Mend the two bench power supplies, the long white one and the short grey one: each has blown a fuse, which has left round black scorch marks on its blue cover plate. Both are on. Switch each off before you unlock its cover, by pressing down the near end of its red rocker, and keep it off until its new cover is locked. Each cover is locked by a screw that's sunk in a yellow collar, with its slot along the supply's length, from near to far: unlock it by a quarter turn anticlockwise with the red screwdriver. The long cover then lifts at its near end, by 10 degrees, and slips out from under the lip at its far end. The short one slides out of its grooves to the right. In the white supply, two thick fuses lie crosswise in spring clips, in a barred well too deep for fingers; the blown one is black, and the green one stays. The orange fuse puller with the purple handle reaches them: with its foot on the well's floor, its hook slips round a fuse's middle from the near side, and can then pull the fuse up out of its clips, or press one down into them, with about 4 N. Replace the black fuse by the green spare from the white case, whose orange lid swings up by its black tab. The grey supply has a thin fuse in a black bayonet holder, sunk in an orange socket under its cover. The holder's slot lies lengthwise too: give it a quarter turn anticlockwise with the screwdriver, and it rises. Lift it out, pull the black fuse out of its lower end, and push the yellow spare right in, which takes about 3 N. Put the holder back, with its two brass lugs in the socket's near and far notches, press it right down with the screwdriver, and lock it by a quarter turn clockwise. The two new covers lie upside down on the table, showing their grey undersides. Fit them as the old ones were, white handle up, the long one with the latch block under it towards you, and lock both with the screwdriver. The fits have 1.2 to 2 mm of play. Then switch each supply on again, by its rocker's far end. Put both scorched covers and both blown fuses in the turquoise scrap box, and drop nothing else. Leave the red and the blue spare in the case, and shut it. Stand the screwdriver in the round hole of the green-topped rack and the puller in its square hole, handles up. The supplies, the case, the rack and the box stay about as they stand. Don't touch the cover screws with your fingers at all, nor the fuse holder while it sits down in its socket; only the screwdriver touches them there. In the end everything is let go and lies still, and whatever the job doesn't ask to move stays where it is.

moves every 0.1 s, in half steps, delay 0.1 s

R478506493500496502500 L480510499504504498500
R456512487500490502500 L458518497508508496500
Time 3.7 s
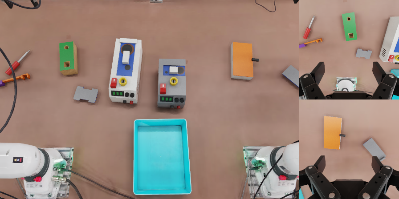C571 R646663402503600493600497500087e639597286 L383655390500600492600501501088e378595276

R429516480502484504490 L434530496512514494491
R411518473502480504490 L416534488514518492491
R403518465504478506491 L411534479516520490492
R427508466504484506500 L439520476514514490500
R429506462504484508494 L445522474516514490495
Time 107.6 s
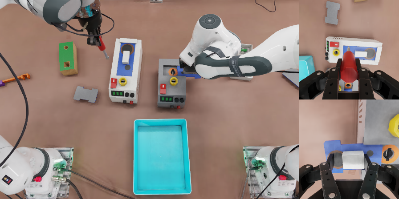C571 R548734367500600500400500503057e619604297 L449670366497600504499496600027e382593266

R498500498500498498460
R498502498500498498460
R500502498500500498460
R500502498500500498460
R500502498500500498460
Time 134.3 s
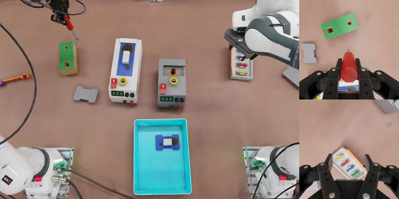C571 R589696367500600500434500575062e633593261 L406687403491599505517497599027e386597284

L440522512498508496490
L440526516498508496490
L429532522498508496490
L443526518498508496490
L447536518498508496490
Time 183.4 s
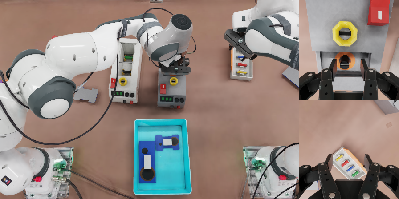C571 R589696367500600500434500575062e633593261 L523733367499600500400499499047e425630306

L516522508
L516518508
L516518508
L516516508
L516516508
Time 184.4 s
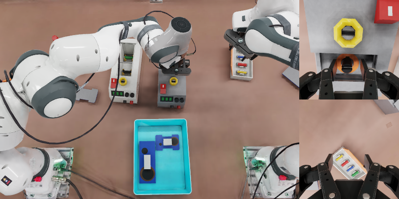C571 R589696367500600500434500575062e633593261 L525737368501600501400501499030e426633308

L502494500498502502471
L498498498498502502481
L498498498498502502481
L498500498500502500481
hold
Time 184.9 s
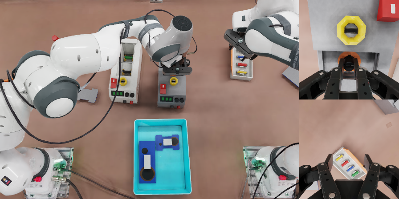C571 R589696367500600500434500575062e633593261 L525737369500600500400500499020e427634308

hold
hold
hold
hold
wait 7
L498498498
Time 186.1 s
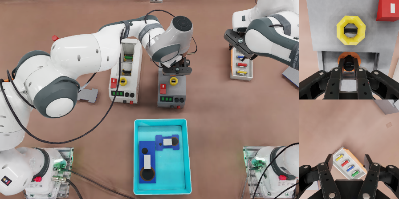C571 R589696367500600500434500575062e633593261 L525737368500600500400500499020e427634308

L498498498
L498498498
L498498498
L498498498
L498498498
L498498498
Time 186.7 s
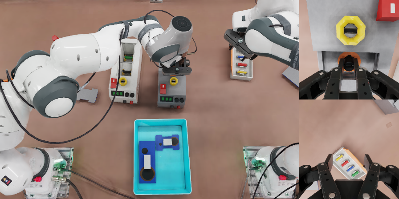C571 R589696367500600500434500575062e633593261 L525737368501600500400501500020e426633308

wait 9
R496498502498508502500 L498494498
R492496504498516502500 L498488498
R484494510496532504500 L498480498
R478492511496542506500 L498472498
R472490513496550508500 L498466498
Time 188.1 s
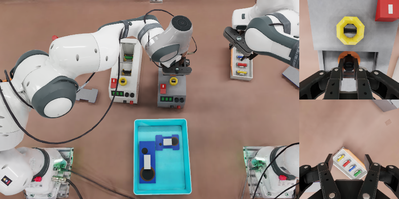C571 R588695368500600500444500583062e633594262 L525735368501600501400501500020e426632307

R466490513494552508500 L498464498
R464490513494554510500 L498456498
R462490513494554512500 L500448498
R460490511494556514495 L502436500
R460488511494556514495 L502426504
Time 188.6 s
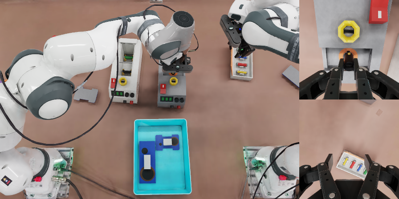C571 R584693371498600499472500596062e632594265 L525728367499600502400499500020e425629306

R460488509492556514494 L504420506
R460486511492556514500 L506418508494498498490
R460488511492554514500 L510418508494496496490
R460488511492554514500 L512416508494496496490
R462488509492552512500 L510412512492490490490
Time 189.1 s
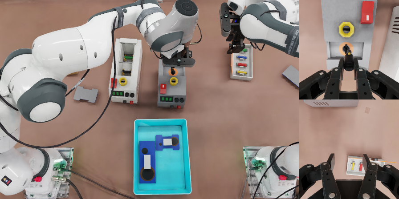C571 R579691374494600498507502600055e631594268 L524713367498600503400498500020e423625303

R464488509492548512500 L510408514490484484490
R466490507494540512500 L505414518491480482490
R468490505494538512500 L501412522491474480490
R468490505494538512500 L499410522489468478490
R468490505494538512500 L501414520489468478490
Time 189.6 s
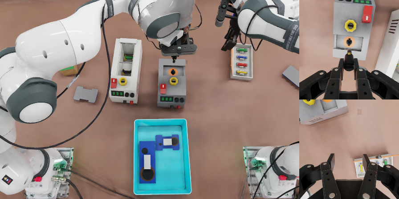C571 R575690376491600498534505594055e631594271 L523697370506600501401506491020e419620302

R466490507494538512495 L499410520489466476490
R466490509492540512495 L499408520489464474490
R468490509492536512500 L499414520489466476490
R466490509492540512500 L499414522489464474490
R464488509492544514500 L499412526489462470490
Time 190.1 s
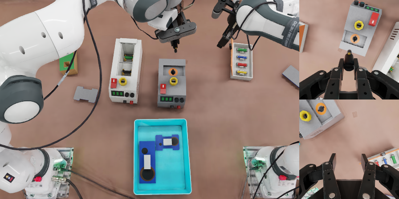C571 R572689378488599498557509582050e630594273 L521678373520598498406518470020e413614300

R468490507492536512500 L503430522491466474490
R466488507492540512500 L499432526489464472490
R464488509492544512500 L499430528485460470490
R460486511490550514500 L499430532481456465490
R458484513488552514500 L495432536481454463490
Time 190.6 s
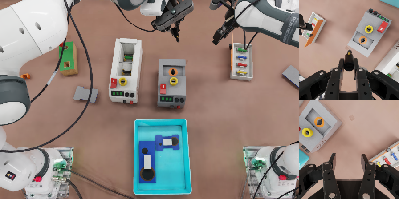C571 R568687379485599498577513563050e630595275 L521665377535594498419529450020e407609297

R458484515488554514495 L493442538479454463490
R458486515488554514495 L491452536477456463490
R458486515486554516495 L491466534475456465490
R458486515486554516500 L491476536473456465490
R458484515486554516500 L493490538471456465490
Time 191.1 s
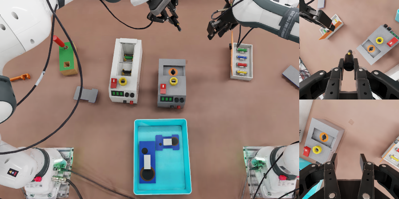C571 R564685382481598497592519536045e630595278 L519657381552585497439535429020e401606295

R458484515486554514500 L493500538471458463490
R456484515486554514500 L491512540469458463490
R456484515486554514500 L489522540469460465490
R454484515486554514500 L487534542467462465490
R454482515486554514500 L487542542467464465490
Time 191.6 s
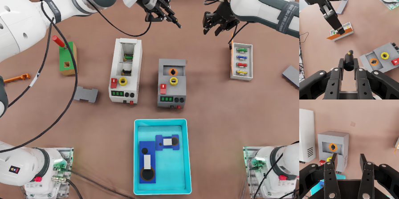C571 R558683384476597497597523497045e629596281 L517662387570571496467527409020e397604294

R453482517484554514500 L489552544469466465490
R453482517484552516500 L489562548469468465490
R451484517484552516495 L492568552467468463490
R452484515484552516495 L494572556467468463490
R452484515482552513495 L498562556471472467490
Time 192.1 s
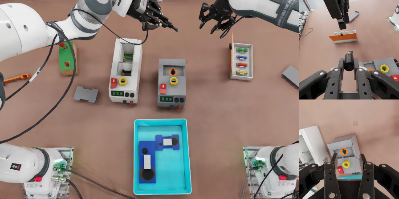C571 R554682387473596497591525466042e629597284 L513674389582557497488512401020e394604296

R450482515482552513500 L502550554477476471490
R448482514482552513500 L507522548487484480490
R448482512482552513500 L511500542494488486490
R448482512482552515500 L511486538498492490490
R448482512480552515500 L513480536500492490490
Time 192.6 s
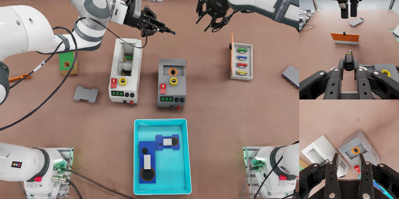C571 R549680390469595497570521432040e628598288 L512685392588548498497500400020e394607302

R450482515480552515500 L513480536500492490490
R449482517480552515500 L511480538500492490490
R449482517480552513500 L509484534500494492490
R449482517480552513500 L509492526500498494490
R449482517482550513500 L507500518
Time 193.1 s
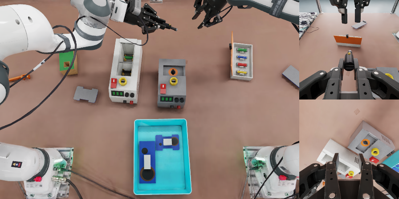C571 R544678393464593497543513411040e627600291 L512682395589546501501500400020e394608302

R449482517482550515500 L506504508
R449486519482552515500 L504502502
R447490518482552515500
R447504516484542514500 L500496496
R448516512488532512500 L498496494
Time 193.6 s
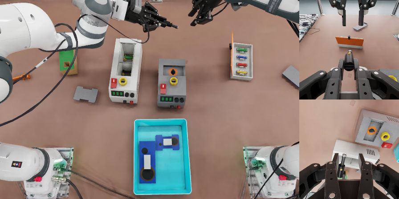C571 R538677395461592498515504401040e626601294 L513682397590544501501500400020e394609305

R452522511492522512500 L498498494
R456520511496518512500 L496500494
R464512509498512510500 L496500496
R470506505498510510500 L496500496
R474504503500506508500 L496500496
